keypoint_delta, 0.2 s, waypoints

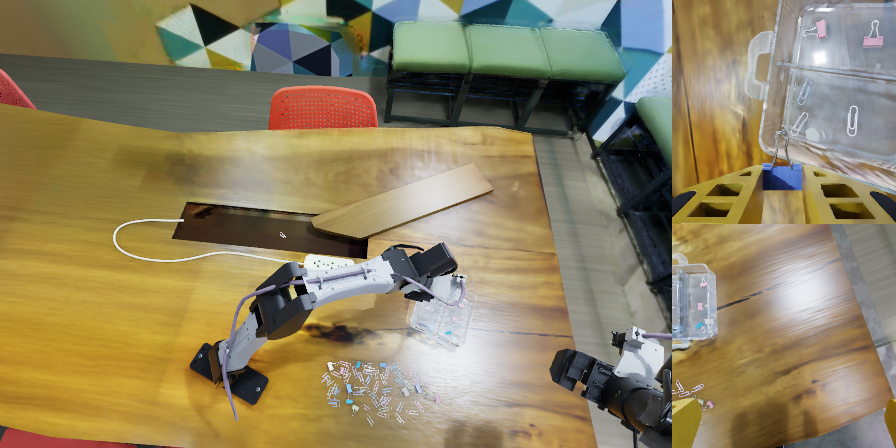R 446 657 86, 20 89 41, 89 1 -45, 94. L 244 858 339, 48 85 23, -23 37 -90, 18. Camera 968, 0 86 52, 100 0 0

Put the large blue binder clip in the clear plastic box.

R500500500496499502504500499 L532506479497496520488509489
